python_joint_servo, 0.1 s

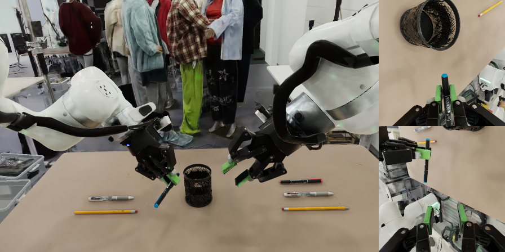R joints 7 -30 14 -151 65 121 -15, 350 -110 204, -1 74 -67, 0 -67 -74, 36. L joints -54 2 25 -126 -48 125 20, 426 36 131, -19 -58 -79, -27 -74 61, 10. Camera -140 -56 555, 90 6 -43, 4 -100 -6
right.servo_j([0.124, -0.524, 0.252, -2.631, 1.135, 2.118, -0.262])
right.gripper.move(0.036)
left.servo_j([-0.942, 0.035, 0.445, -2.201, -0.834, 2.175, 0.349])
left.gripper.move(0.010)

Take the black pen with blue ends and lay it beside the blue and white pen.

right.servo_j([0.101, -0.569, 0.206, -2.625, 1.074, 2.048, -0.238])
left.servo_j([-0.903, 0.127, 0.470, -2.073, -0.715, 2.034, 0.425])
left.gripper.move(0.000)
